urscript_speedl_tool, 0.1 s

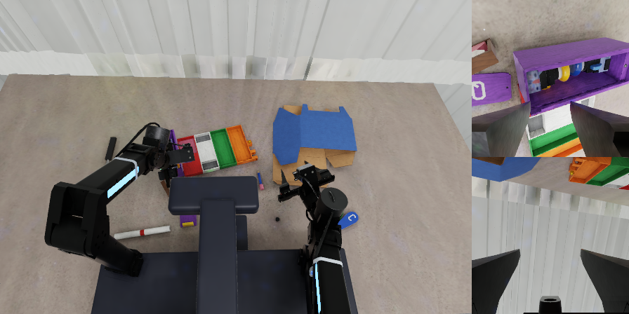R 186 742 376, -30 22 93, -94 12 -33, 76. L -215 826 444, 7 90 42, -21 -40 89, 43. Camera 945, 1 87 49, 100 -1 0

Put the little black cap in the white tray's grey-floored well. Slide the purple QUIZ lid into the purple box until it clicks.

speedl(in_tool([0.152, 0.092, -0.017, -0.93, 0.52, -0.52]), a=5) # right
rq_move(57) # right
speedl(in_tool([-0.021, -0.235, 0.015, 0.58, -0.43, 0.00]), a=5) # left
rq_move(140) # left
